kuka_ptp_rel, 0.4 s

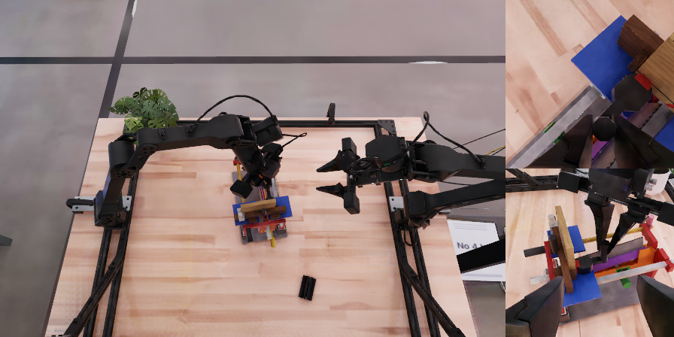R joints -4 53 52 -32 0 1, 25 -151 281, 7 85 -53, 100 -9 -1, 44. L joints 16 120 108 -59 22 46, 57 -20 169, -30 -41 -86, -82 57 1, 12. Camera -303 8 1029, 43 1 -90, 1 -100 -1

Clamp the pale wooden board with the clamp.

R: PTP_REL {A1 1.02, A2 1.88, A3 1.70, A4 -1.27, A5 1.99, A6 2.07}
R: GRIP(23.5)
L: PTP_REL {A1 0.01, A2 0.04, A3 0.01, A4 0.12, A5 0.00, A6 -0.27}
L: GRIP(24.4)
